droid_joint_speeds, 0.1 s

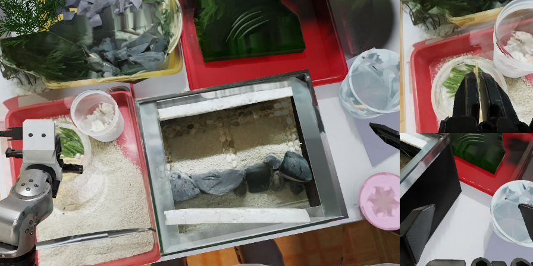R joints 4 -76 -53 7 26 56 83, 237 -347 222, 70 40 -59, 46 -89 -6, 81. L joints -44 69 -4 -9 -83 78 21, 345 233 136, 70 -6 -71, -26 -95 -17, 3. Camera 138 5 843, 21 -5 -98, -23 -97 0

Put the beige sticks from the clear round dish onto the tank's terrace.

[0.00, 0.00, 0.00, 0.00, 0.00, 0.00, 0.00, 0.00, -0.79, 0.18, -0.53, -0.10, 0.38, 0.12, -0.93, 1.00]
